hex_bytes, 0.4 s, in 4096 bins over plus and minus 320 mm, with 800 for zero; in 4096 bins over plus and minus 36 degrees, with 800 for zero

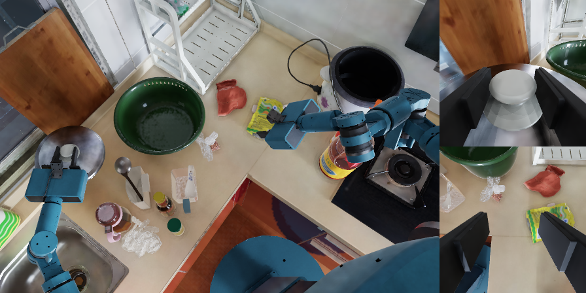R 140 840 409, -47 82 33, 57 -1 82, 50. L -461 880 346, -4 18 98, 99 14 2, 42. Camera 1074, 0 92 38, 100 0 0

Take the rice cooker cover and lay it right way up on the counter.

8008008008008008004EC5B27607098F58166D2FFF
